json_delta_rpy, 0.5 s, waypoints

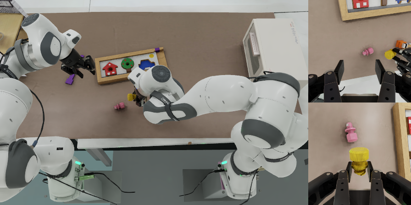R 299 72 91, 18 34 -92, 97 9 22, 33. L 351 277 219, -5 -33 -94, 6 -94 33, 58. Camera -241 -13 1200, 42 0 -91, -1 -100 0

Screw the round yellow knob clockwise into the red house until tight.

{"right": {"position": {"x": 47.3, "y": -37.6, "z": 40.3}, "rotation": {"roll": 18.1, "pitch": 15.3, "yaw": 0.5}, "grip": 0.00}, "left": {"position": {"x": 14.5, "y": -59.9, "z": 3.2}, "rotation": {"roll": -4.4, "pitch": 12.5, "yaw": 22.7}}}
